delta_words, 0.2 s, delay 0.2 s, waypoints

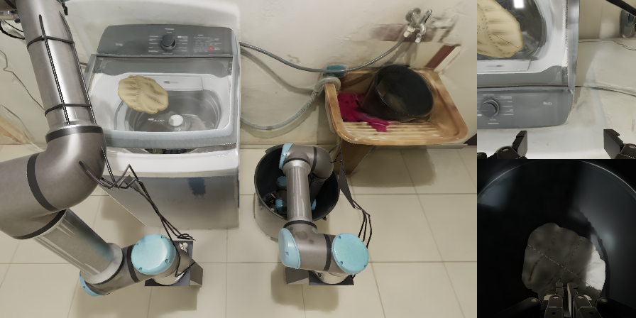R 282 1618 558, 3 99 -12, -98 1 -19, 9. L -548 427 740, 1 82 57, -100 0 2, 87. Camera 1681, 1 87 49, 100 -1 0

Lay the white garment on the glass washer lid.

R left 3 up 112 near 2 tipright 1 close 9 L right 0 tipaway 0 open 1
